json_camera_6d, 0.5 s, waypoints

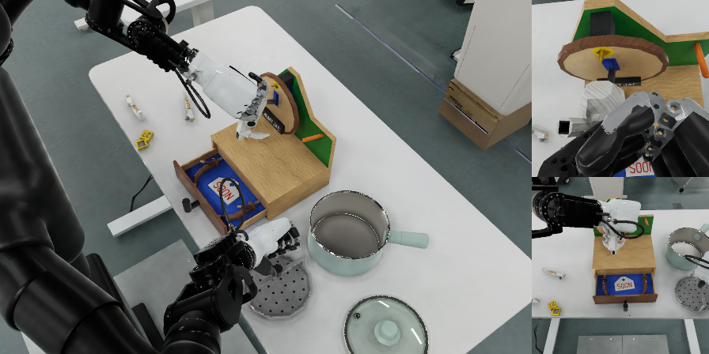R 22 169 971, 0 59 81, 20 -79 58, 38, tips -68 129 181, -66 181 195, -65 125 143, -84 131 130, -103 137 119. L -29 -154 1046, 36 15 92, 57 75 -34, 16, tips 38 116 194, 42 167 209, 45 124 154, 66 127 145, 87 134 139. Camera 998, 0 -59 -81
{"right": {"position": [0.022, 0.169, 0.971], "rotation": [-0.980, -0.162, 0.118, 0.201, -0.791, 0.578], "gripper": 0.038, "thumb": [-0.068, 0.129, 0.181], "index": [-0.066, 0.181, 0.195], "middle": [-0.065, 0.125, 0.143], "ring": [-0.084, 0.131, 0.130], "little": [-0.103, 0.137, 0.119]}, "left": {"position": [-0.029, -0.154, 1.046], "rotation": [0.739, -0.649, -0.179, 0.571, 0.745, -0.345], "gripper": 0.016, "thumb": [0.038, 0.116, 0.194], "index": [0.042, 0.167, 0.209], "middle": [0.045, 0.124, 0.154], "ring": [0.066, 0.127, 0.145], "little": [0.087, 0.134, 0.139]}}

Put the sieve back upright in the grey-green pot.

{"right": {"position": [0.022, 0.169, 0.971], "rotation": [-0.980, -0.162, 0.117, 0.200, -0.789, 0.580], "gripper": 0.044, "thumb": [-0.067, 0.130, 0.181], "index": [-0.066, 0.180, 0.195], "middle": [-0.065, 0.125, 0.143], "ring": [-0.084, 0.131, 0.130], "little": [-0.103, 0.137, 0.119]}, "left": {"position": [-0.019, -0.156, 1.052], "rotation": [0.737, -0.650, -0.182, 0.571, 0.744, -0.347], "gripper": 0.000, "thumb": [0.038, 0.116, 0.194], "index": [0.042, 0.167, 0.209], "middle": [0.045, 0.124, 0.154], "ring": [0.066, 0.127, 0.145], "little": [0.087, 0.134, 0.139]}}
